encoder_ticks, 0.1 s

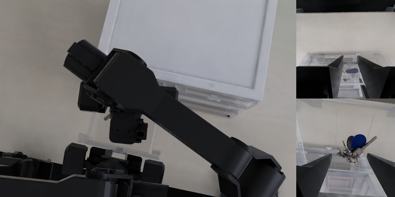R joints 61 112 111 -88 2 -121, 181 35 189, 3 0 -100, -3 100 -1, 73. L joints -89 83 70 -76 -22 96, 72 44 181, 38 -1 -92, 7 100 2, 26. Camera 68 -18 869, 19 3 -98, 14 -99 0
2743,3318,3306,1044,2066,675,73,1034,2987,2842,1182,1792,3137,26

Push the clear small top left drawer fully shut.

2744,3286,3299,1057,2067,676,74,1034,2987,2842,1182,1792,3137,20
